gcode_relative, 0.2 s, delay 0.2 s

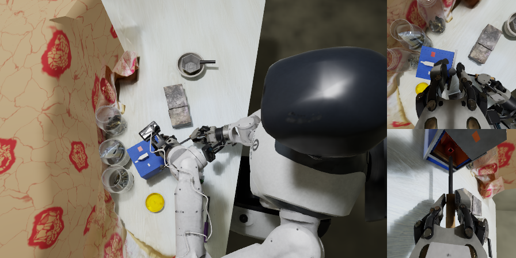R 327 -85 80, 88 20 -43, 46 -54 70, 23. L 446 -16 220, 57 -40 -72, -58 -82 0, 18. Camera 269 191 1206, 6 -27 -96, -98 -20 0

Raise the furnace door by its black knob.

T1 G91 G1 X0.0 Y0.0 Z0.0 A0.0 B0.0 C0.0 S0.0
T2 G91 G1 X0.0 Y0.0 Z0.4 A0.0 B0.0 C0.0 S0.0
